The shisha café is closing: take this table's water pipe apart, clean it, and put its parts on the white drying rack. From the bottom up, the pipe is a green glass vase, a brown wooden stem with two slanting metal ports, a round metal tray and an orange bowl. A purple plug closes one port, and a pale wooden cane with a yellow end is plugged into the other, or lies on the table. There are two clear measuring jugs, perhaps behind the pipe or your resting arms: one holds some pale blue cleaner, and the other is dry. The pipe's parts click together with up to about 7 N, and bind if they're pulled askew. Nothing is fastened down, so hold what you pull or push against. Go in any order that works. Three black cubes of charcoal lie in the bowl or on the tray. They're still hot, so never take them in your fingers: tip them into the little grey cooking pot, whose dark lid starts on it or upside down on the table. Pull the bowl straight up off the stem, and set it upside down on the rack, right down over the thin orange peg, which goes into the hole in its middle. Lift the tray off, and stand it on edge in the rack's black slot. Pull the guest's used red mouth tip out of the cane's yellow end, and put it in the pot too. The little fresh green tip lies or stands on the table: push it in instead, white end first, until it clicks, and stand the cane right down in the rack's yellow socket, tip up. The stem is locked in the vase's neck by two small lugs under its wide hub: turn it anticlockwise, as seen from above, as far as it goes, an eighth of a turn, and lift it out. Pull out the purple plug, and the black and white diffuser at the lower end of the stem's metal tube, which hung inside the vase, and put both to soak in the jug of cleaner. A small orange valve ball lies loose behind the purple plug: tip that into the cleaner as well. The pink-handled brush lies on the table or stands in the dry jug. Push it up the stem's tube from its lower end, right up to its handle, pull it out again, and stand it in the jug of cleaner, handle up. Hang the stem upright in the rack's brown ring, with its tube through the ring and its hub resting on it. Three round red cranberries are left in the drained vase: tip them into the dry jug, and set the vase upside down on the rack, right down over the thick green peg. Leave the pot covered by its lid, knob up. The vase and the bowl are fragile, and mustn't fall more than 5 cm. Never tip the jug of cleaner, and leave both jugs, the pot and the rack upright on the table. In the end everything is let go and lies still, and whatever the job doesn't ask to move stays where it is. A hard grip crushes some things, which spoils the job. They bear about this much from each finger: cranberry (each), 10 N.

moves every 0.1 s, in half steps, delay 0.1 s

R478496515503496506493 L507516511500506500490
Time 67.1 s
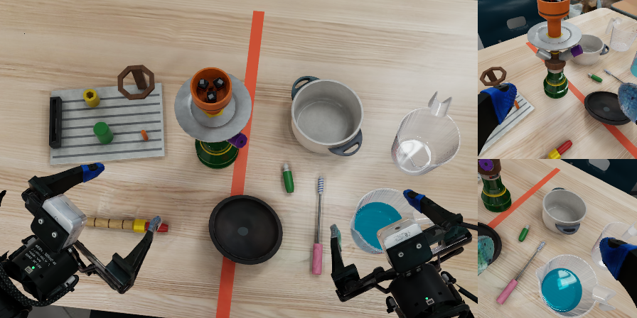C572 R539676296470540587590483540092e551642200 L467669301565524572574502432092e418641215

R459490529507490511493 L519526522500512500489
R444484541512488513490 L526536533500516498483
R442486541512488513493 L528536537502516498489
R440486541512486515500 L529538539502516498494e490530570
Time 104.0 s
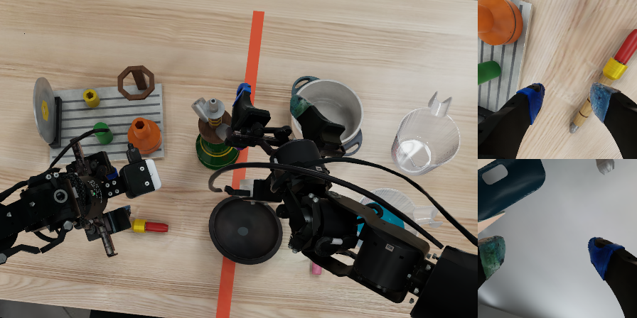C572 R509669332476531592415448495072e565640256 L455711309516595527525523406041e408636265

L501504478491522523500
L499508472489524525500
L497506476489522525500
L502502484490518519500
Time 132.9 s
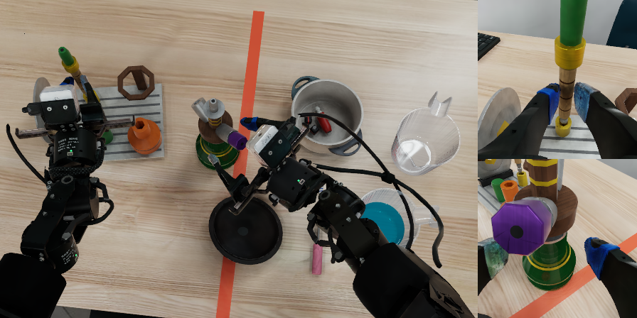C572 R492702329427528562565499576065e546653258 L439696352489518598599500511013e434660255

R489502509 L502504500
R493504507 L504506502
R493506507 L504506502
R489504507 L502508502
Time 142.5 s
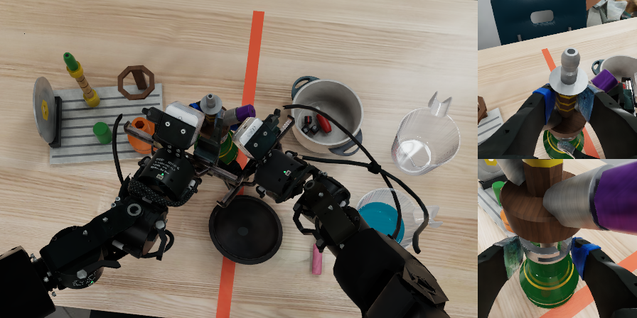C572 R489703331425528560563499578040e541653262 L491681333543528586589501455019e424655260

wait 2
L498476500
L498452500
L498436500
L498432502e494496497
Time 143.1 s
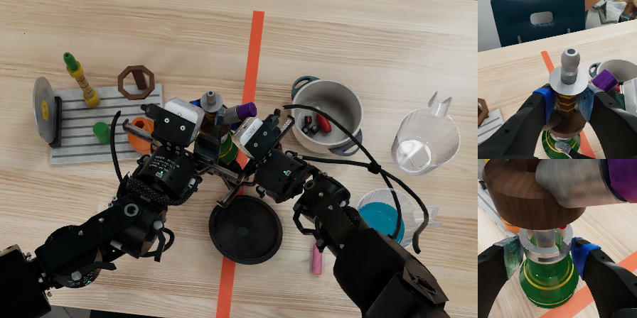C572 R489703331425528560563500578040e541653262 L491675333543529585589500455019e423654260

L500436500e499502492
L498440498
R500500500500500500523 L498442498
R500500500500500500523 L496442500500500498490
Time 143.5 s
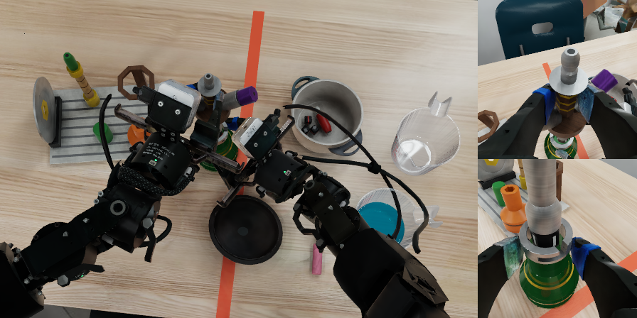C572 R489703331426529560563500578045e541653262 L491664332544529585589500454019e422653260

R498498500502500500516 L483446506487500491490e498498500
L471458507474502485490e494498497
R498496500 L463464510470500481490
L465472508468500484490
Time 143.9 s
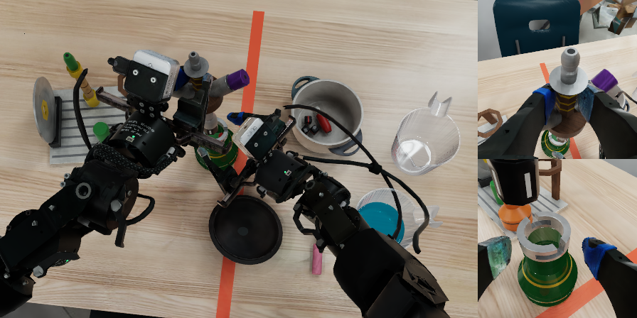C572 R489703331426529561563499577061e541653262 L486656333547538580588484456019e421652261

L471474511472500483490
L477472513474500483490
L485480510470502481490
L489480507470502481490e516504518
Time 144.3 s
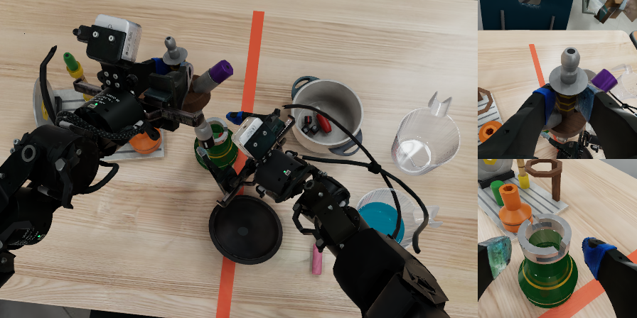C572 R489703331426528561563499577061e541653262 L483652334554549569584463461019e420650264

L493482509471502479490e520506520
L501482506471502477490
L503488506469502479490
L503490510469502477490
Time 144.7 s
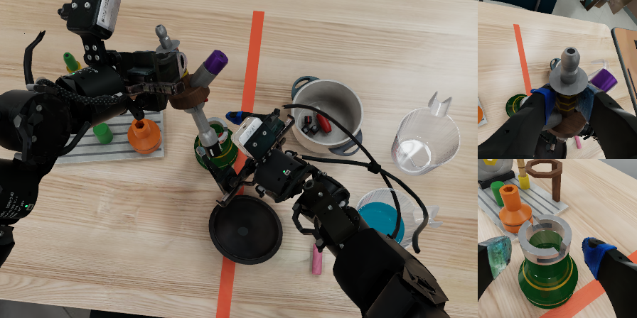C572 R489703331426528561563499578061e541653262 L482650335561554557577444470019e424651268

L506496515469502477490e535506526
L506502519467500480490e539506528
L513506523465498478490
L513510525465500478490
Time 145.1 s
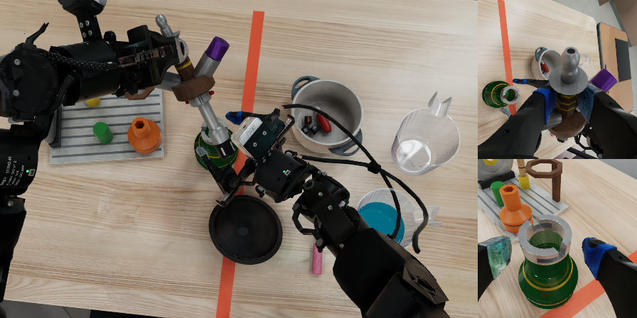C572 R489703331426528561563499578061e541653262 L483651338569556546568428485019e429651273

L515516528467500480490
L518520532467500480490
L520522534465500480490e542488535
L518524532463500480490e545484537
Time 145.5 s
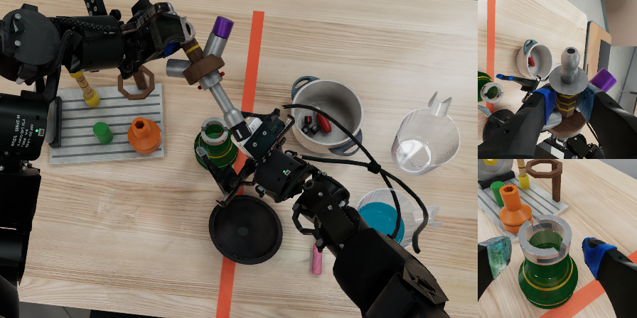C572 R489703331426528561563499578061e542653261 L486656345575556535559419504019e435649278

R519496488498502500500 L512508521478500486490
R535492476 L507496505493502495490
R548486466498504502500 L506490497
R548480462 L506492495
